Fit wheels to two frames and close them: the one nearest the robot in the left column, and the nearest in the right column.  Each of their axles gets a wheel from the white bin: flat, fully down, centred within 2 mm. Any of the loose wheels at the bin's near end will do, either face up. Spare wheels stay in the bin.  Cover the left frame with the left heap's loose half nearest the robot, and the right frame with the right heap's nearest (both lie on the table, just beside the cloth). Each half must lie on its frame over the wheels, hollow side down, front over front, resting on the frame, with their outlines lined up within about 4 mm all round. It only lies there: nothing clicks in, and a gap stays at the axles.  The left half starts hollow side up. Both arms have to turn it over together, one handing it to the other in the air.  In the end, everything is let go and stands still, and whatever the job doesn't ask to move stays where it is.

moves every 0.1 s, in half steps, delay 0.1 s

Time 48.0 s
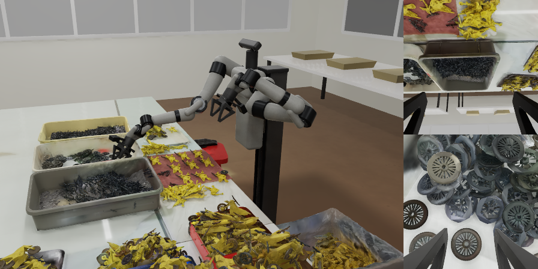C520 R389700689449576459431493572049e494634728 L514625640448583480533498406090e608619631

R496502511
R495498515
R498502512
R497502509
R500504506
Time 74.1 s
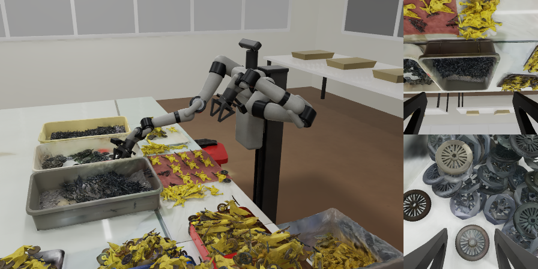C520 R389704690453574452424493564049e493634732 L514625640448583480533498406090e608619631

R499508508
R500512506
R502514505
R500506506502502501481
R500502506502502501481
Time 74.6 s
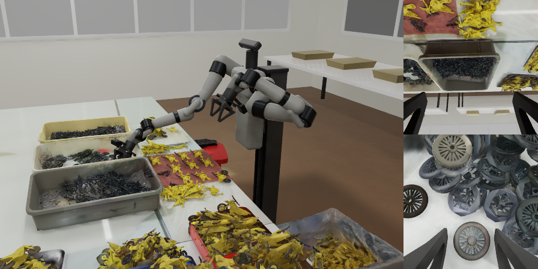C520 R389706691453574452424493564044e492633733 L514625640448583480533498406090e608619631

R501502503500500500492
R502504501501500498494
R502504501501500498494
R503502499500500500494
R499502504500500500504
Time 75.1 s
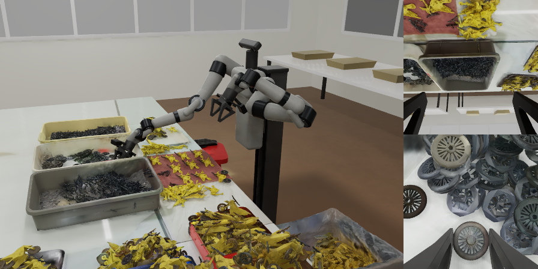C520 R389705691452574453424492565037e491633733 L514625640448583480533498406090e608619631

hold
R503502497e500500500
R498500506e504508499
hold
hold
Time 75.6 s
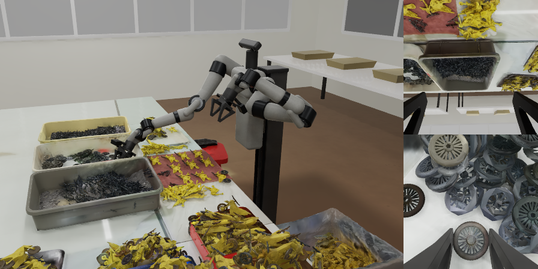C520 R389706691452574452424492565037e491633733 L514625640448583480533498406090e608619631

hold
hold
hold
R500496500
R498488499
R497474497
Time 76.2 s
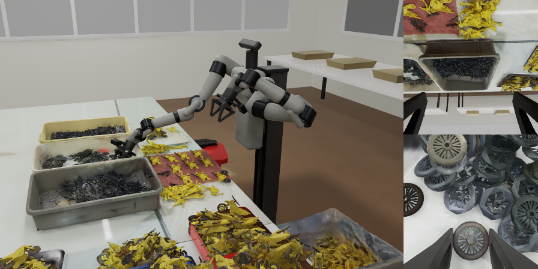C520 R389706693452574453425492565037e492634733 L514625640448583480533498406090e608619631

R495462492
R496444482
R496428482
R496418488
R500420489
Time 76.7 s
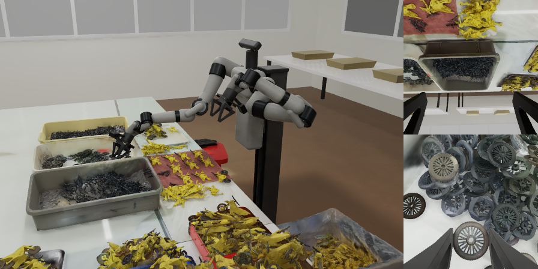C520 R387694693452575454425492565037e496638730 L514625640448583480533498406090e608619631

R501432492
R501444492
R500470494
R500488494e500504506
R501494496e500504506
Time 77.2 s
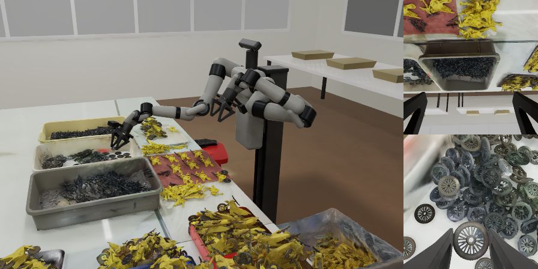C520 R387681692452574453424492565037e497638728 L514625640448583480533498406090e608619631

R499492496
R498498506
R498496506
R497496503
hold
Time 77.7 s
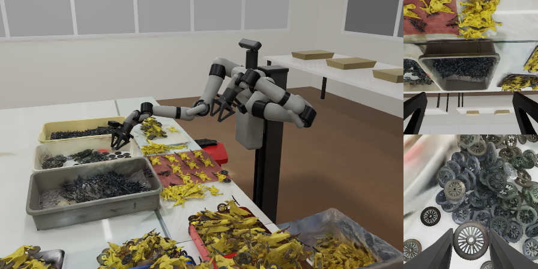C520 R388681690453574452424493564037e497639728 L514625640448583480533498406090e608619631

hold
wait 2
R496494499501498503500e499500502
R487476500503494510500e497502509
R475454499506490519500e491504520
R465428496511482529500e486502533
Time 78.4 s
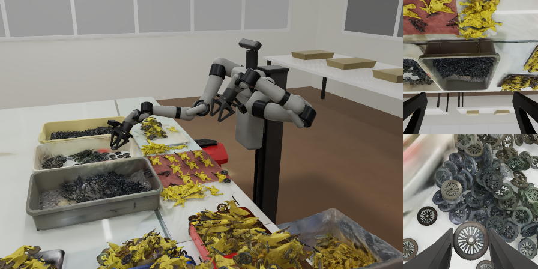C520 R386679691451573453423489563037e497639730 L514625640448583480533498406090e608619631

R463408491514476537500e480500544
R466398488516470542500e476498553
R478398479522462544500e475494563
R499406468527456544500e473490573
R522420457527450542500e472484581
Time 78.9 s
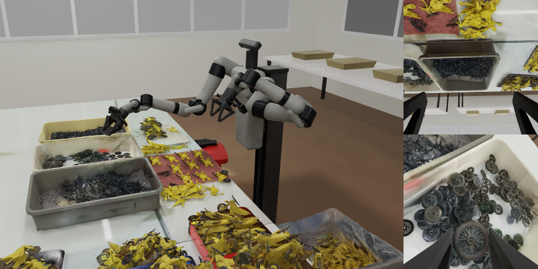C520 R380656685442562447418455536037e492639742 L514625640448583480533498406090e608619631

R547446453531444539500e473478590
R569482462534442534500e478470596
R591518474537440526500e483462600
R611552494539438516500e487452604
R625580525540440506500e493444606
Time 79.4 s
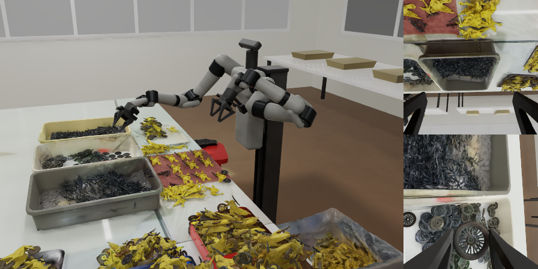C520 R400650672458564435432431476037e486632765 L514625640448583480533498406090e608619631

R634602560539444497500e502436605
R644614591539448487500e511430604
R647614622535456479500e519426599
R651600645532462471500e528420593
R651580658528472465500e537418586
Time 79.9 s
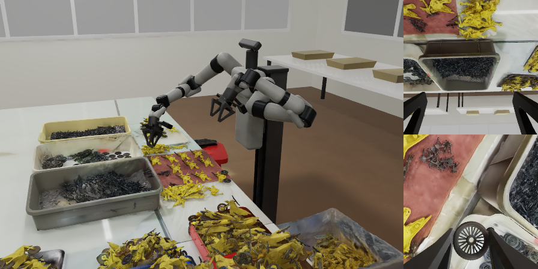C520 R440678690498585448450454426037e489616789 L514625640448583480533498406090e608619631

R649556659523480461500e542420577
R644534648516488461500e548422567
R636514635512494462500e550428556
R624496616507500464500e550434548
R607484592503506467500e549440539
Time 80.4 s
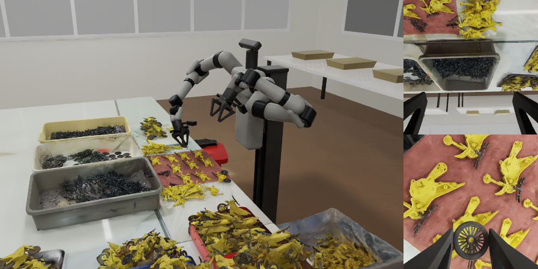C520 R479690726536586464452484414037e499598807 L514625640448583480533498406090e608619631

R591478572501508473500e544450531
R571476551499508478500e539460523
R550480533497506484500e529470515
R527488519498504493500e516482508
R511492504e508492503
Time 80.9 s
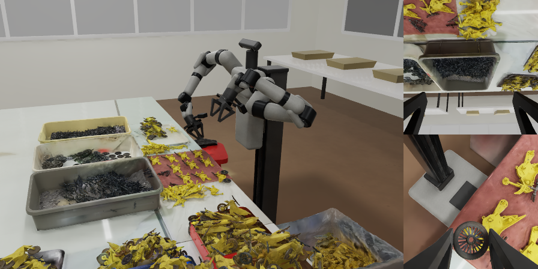C520 R498686741551577463446496416037e508587813 L514625640448583480533498406090e608619631

R503496497
hold
hold
hold
hold
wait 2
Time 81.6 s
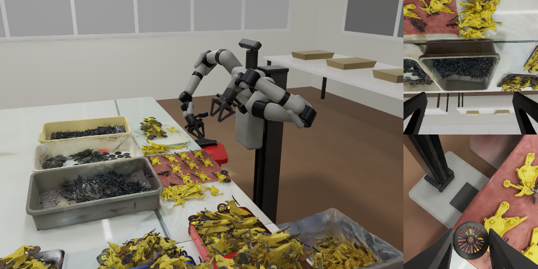C520 R499685741551577462445495416037e509587814 L514625640448583480533498406090e608619631

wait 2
R500508500
R500518500
R498536499499500497500
R495550502
R499550496497500497500
R498544493494500498500
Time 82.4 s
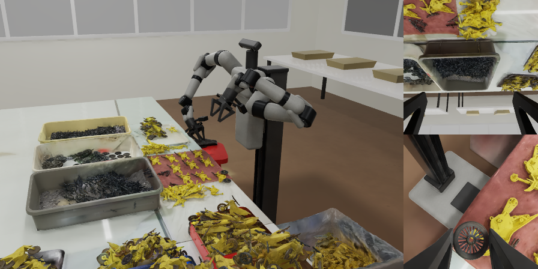C520 R500692742552576461444496417037e507591813 L514625640448583480533498406090e608619631

R497534497
R499524497
R496512494
R495506496
R494502498
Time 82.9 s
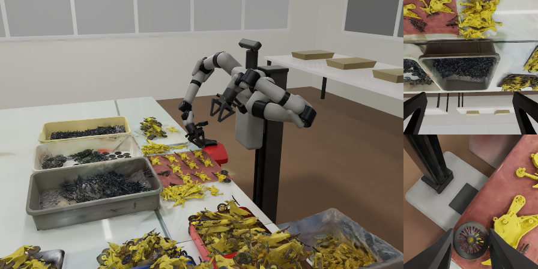C520 R500698742553575460444495417037e505596812 L514625640448583480533498406089e608619631

R494502498
R494502498
hold
hold
hold
